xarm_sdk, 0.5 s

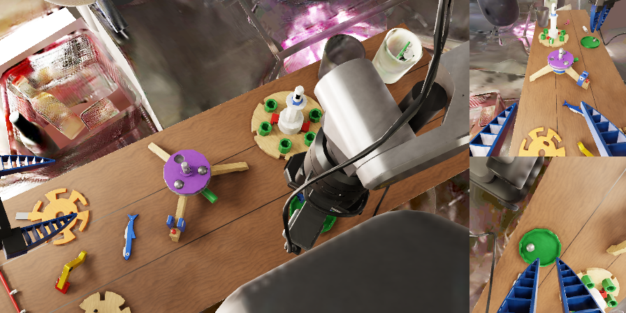R 228 -174 228, 0 5 -100, 84 54 2, 23. L 404 182 296, 3 -86 -51, -100 -4 1, 91. Camera 131 19 878, 32 -16 -93, -45 -89 0
right.set_servo_cartesian([228.3, -173.8, 227.8, 178.7, -2.5, 123.0])
right.set_gripper_position(190)
left.set_servo_cartesian([403.7, 181.5, 296.1, 179.2, -59.3, -87.3])
left.set_gripper_position(757)

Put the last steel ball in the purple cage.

right.set_servo_cartesian([205.0, -195.9, 199.4, 179.7, -3.5, 118.5])
right.set_gripper_position(176)
left.set_servo_cartesian([403.7, 181.4, 296.1, 179.2, -59.3, -87.3])
left.set_gripper_position(763)
